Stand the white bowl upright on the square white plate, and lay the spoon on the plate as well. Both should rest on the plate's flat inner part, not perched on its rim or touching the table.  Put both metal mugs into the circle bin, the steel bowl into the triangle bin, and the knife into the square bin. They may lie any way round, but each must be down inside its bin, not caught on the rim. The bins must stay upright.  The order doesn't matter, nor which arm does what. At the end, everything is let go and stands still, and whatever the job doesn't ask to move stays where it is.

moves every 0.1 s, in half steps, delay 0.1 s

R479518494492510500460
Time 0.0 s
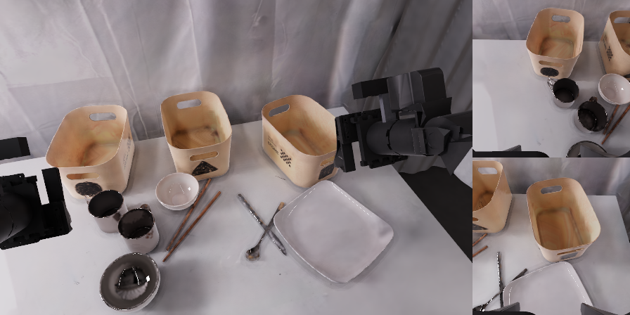C546 R558616359478567571596501528074 L418614321480565573596500526073

R458538487481520502460
R439556481473528503466
R437570479465536503488
R467558481469534500507
R472556478469538500500
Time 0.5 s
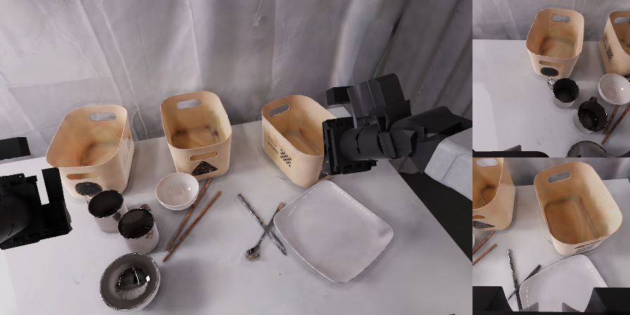C546 R546622357481574565598507520027 L418614321480565573596500526073

R466554475467540499500
R473544480474532497500
R464556474470532498500
R465562470468536497500
R476548477474530497500
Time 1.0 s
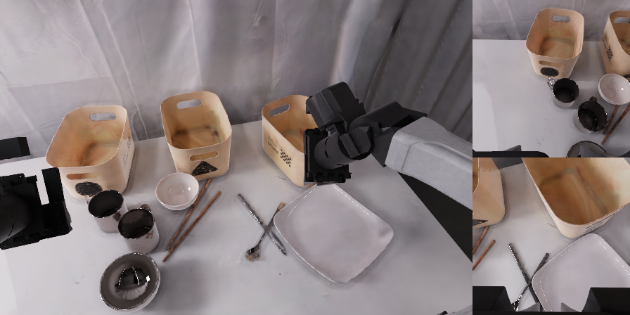C546 R538629355491583555599510501025 L418614321480565573596500526073

R467556473470530498500
R463558470468534497500
R449564471464538497500
R440572465462540496500
R466556468470532496500
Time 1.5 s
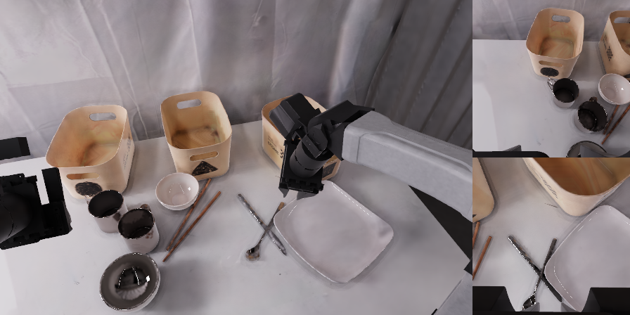C546 R527639352498591541598510481025 L418614321480565573596500526073

R472548468472532496500
R473542470472530498500
R464542474474526499500
R473540472476518499500
R482538470478516498500
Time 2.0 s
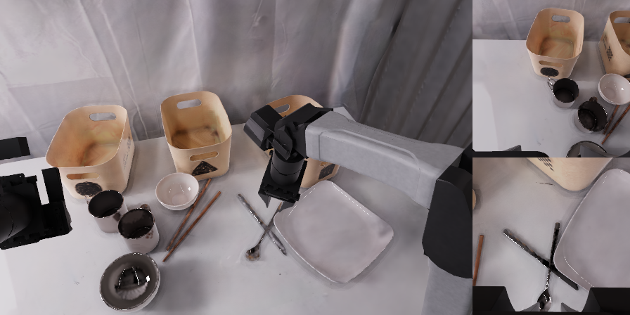C546 R519646350504596529593507463025 L418614321480565573596500526073

R485530472480514498500
R482528478482514498500
R482530478482510496500
R484530476482510496500
R488528477482508496500
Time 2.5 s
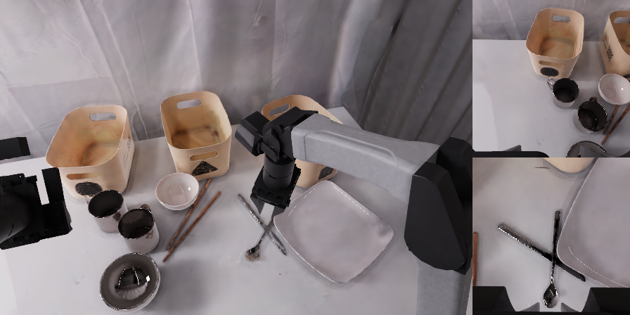C546 R515649348505597522589506456025 L418614321480565573596500526073

R488528477482508496500
R488528477484508497500
R492524480487506495500
R496520479489504496500
R499516484489502496500
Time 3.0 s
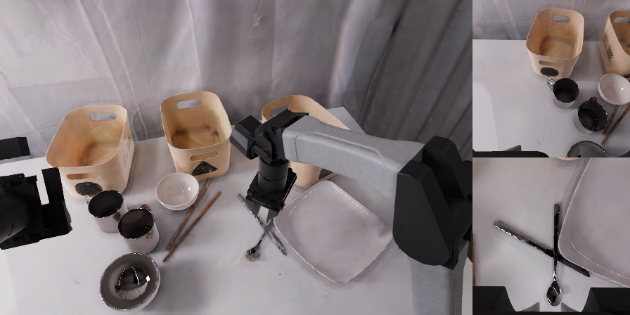C546 R513651348506598518587504451025 L418614321480565573596500526073

R501516484491500494500
R503516484491500494500
R503518484491500494500
R503516486491500494500
R502510490495500497500
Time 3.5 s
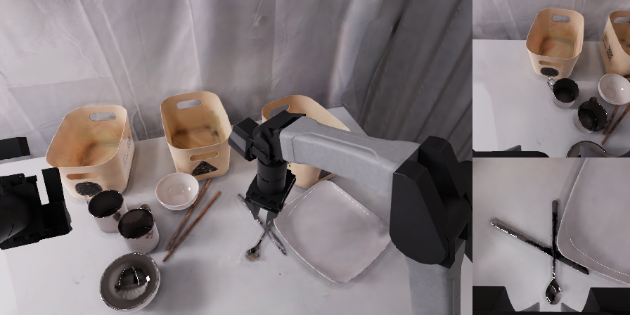C546 R513653346507598516587502450025 L418614321480565573596500526073

R501502496
R500498500
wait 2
R503528505
R504556509
R506560509
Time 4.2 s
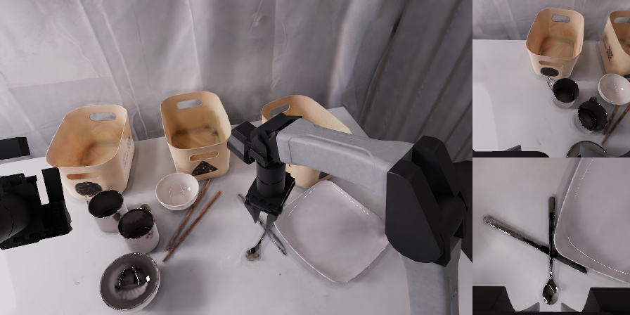C546 R513655345508599514587500450025 L418614321480565573596500526073

R506568511
R501566516
R501562516
R501556515
R503548515
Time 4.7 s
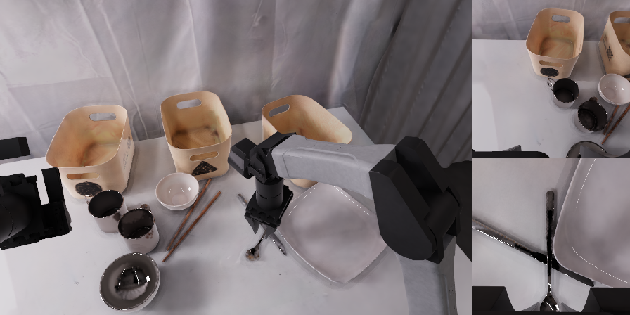C546 R514666345509599513587499450025 L418614321480565573596500526073

R503540513
R506536511
R508534510
R509528508
R511526506
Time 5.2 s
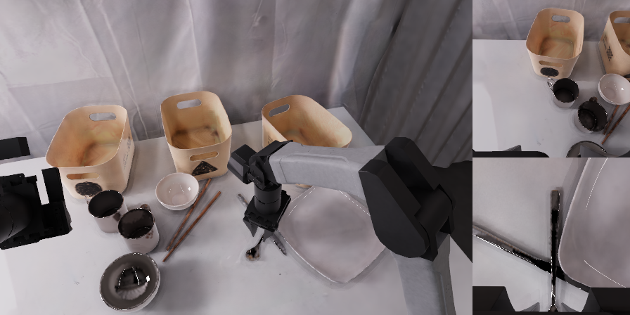C546 R513670346508599514587500450025 L418614321480565573596500526073

R511524504
R512526502
R512526502
R512528502
R512526502
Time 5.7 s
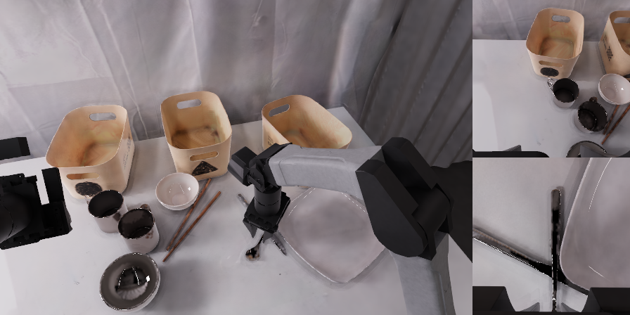C546 R513672347507599515587501450025 L418614321480565573596500526073

R512526502
R512524502
R512522502
R512520500
R512518500
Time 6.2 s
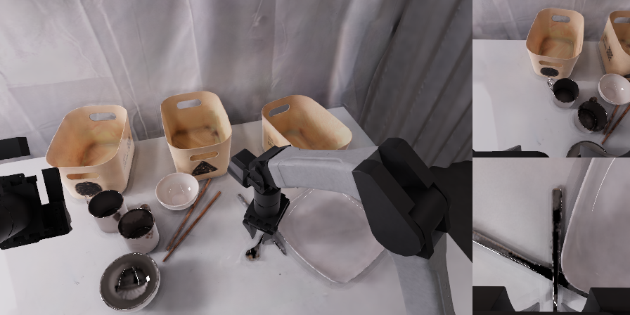C546 R512674347507599515587501450025 L418614321480565573596500526073

R512518500
R512514502
R508510502
R506508501
R506508501
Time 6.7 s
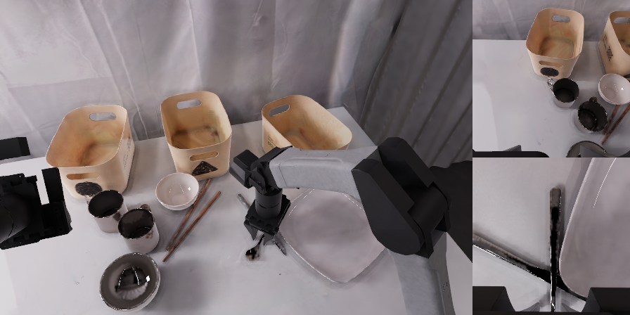C546 R513675347506599513587501451025 L418614321480565573596500526073

R506508501
R506508501
R506508501
R506508501
R506508501
R506508501
R506508501
R506504501
R506502501
R506502501500502498474
R506502501500502498474
R500502502502502500487
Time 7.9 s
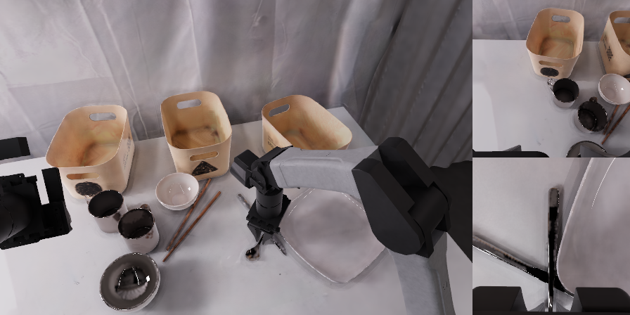C546 R514675346507599513588500452008 L418614321480565573596500526073

hold
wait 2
R493496507
R487490512
R480490516
R475488521
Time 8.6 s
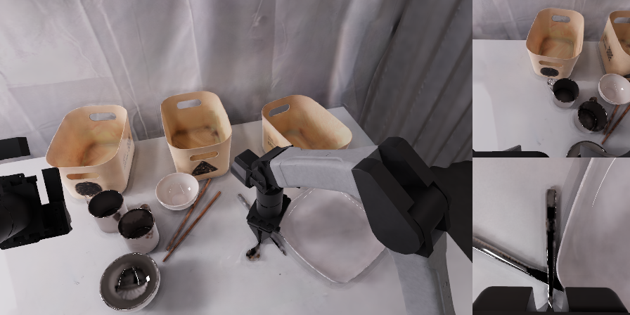C546 R514675347507599512588500452003 L418614321480565573596500526073

R478484516
R478480516
R478462516507500504497
R478446518507496504497
R491424516509490504497
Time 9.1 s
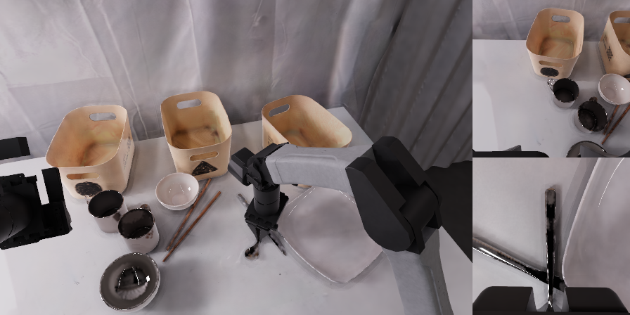C546 R513674348508599511588498452003 L418614321480565573596500526073

R506410511508482502497
R510422502506484501497
R507428504507490504497
R498434508509494506497
R494440509509496506497
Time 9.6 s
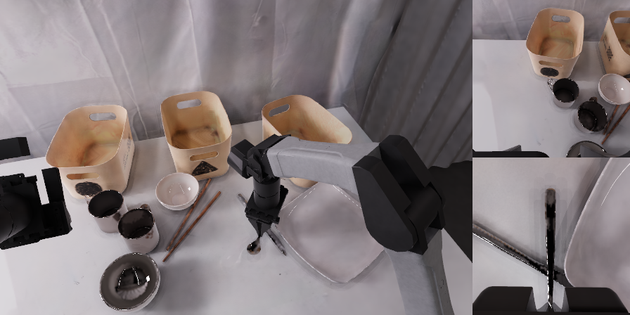C546 R514670348508599511591497458003 L418614321480565573596500526073

R493446507509498506497
R492446509509500506497
R492450511509500506497
R492466509507500504497
R498488502
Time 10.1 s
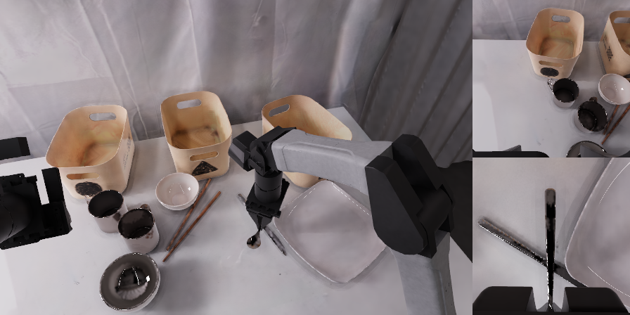C546 R513663350505599515591501459003 L418614321480565573596500526073

R503506495
R503510495
R503510495
R501510496
R500510498
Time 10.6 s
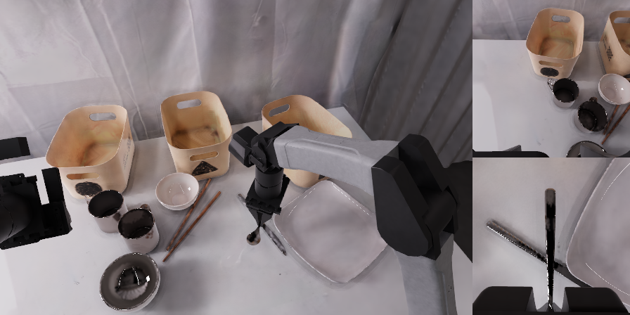C546 R513661350505599516591502459003 L418614321480565573596500526073

R500510498
R502510498
R502510498
R502510498
R500510498
R500508498
R500506500
R500504500
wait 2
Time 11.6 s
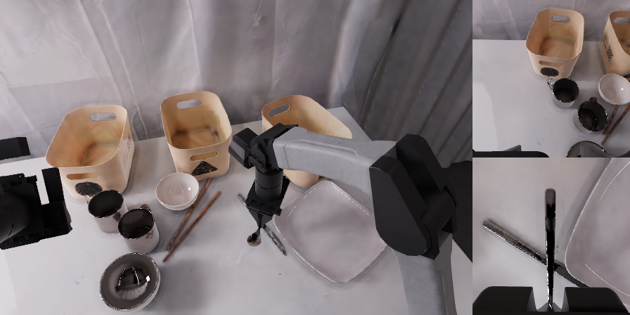C546 R513662350506599515591501459003 L418614321480565573596500526073

hold
R527488499500494500497
R554476497500488500497
R552472496502488500497
R561458500505486505497
R563452503509482508497
R558458498507482507497
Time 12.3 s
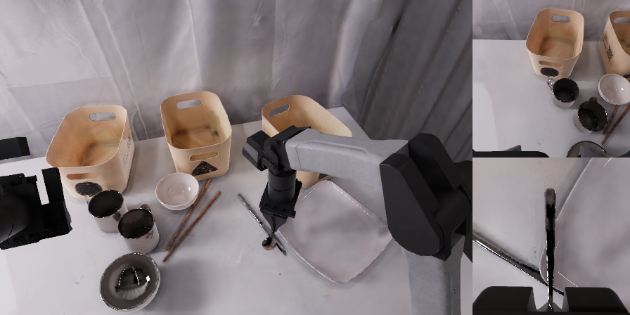C546 R523663348509599512592496462003 L418614321480565573596500526073

R564468499507482506497
R566478499507480507497
R558480498507480507497
R564482499507480507497
R563484503509480508497
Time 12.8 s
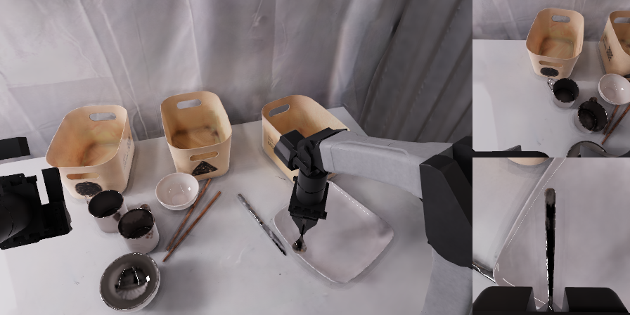C546 R539663345510599512595495468003 L418614321480565573596500526073

R551484502509482508497
R554490505507480507497
R552496507508478510497
R550498506508480510497
R544502507509480508497
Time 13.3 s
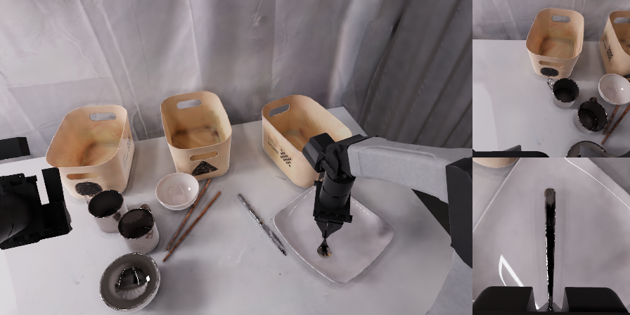C546 R552665343508599512597495475003 L418614321480565573596500526073

R530502512511478508497
R520502514511478508497
R509494514511484508497
R503494517511486508497
R499496516510488510497
